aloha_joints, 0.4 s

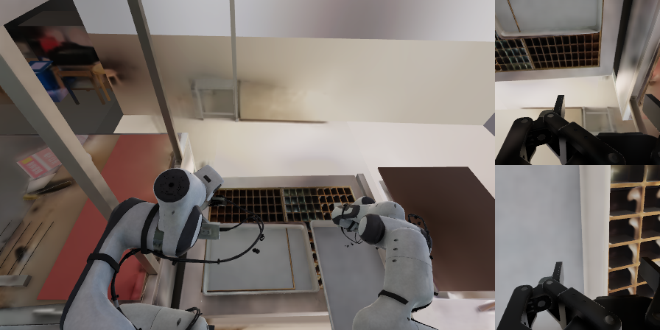R joints -17 83 4 -73 6 170 62, 687 -471 -259, 27 1 -96, 96 6 27, 88. L joints -6 -62 -7 -160 -2 127 -13, 350 237 390, 47 0 -88, -1 100 0, 88. Camera -98 80 1067, 68 3 -74, 4 -100 0
[-0.099, -1.078, -0.130, -2.800, -0.036, 2.214, -0.225, 1.00, -0.296, 1.454, 0.070, -1.268, 0.102, 2.973, 1.077, 1.00]

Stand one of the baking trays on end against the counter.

[-0.099, -1.078, -0.130, -2.800, -0.036, 2.214, -0.225, 1.00, -0.296, 1.454, 0.072, -1.267, 0.102, 2.973, 1.077, 0.96]
